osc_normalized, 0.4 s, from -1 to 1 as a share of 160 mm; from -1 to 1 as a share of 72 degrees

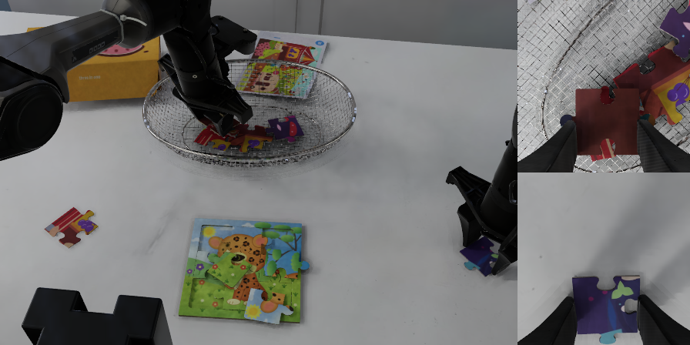R 336 -299 13, 2 -1 -100, -76 -64 -1, 43. L 494 83 47, 18 -10 -98, -57 -82 -2, 43. Camera -116 -72 616, 67 10 -74, 14 -99 0

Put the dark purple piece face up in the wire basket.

[0.000, -0.005, -0.001, 0.000, 0.000, 0.000, 0.24, -0.003, 0.003, 0.000, 0.001, 0.003, -0.001, -0.10]
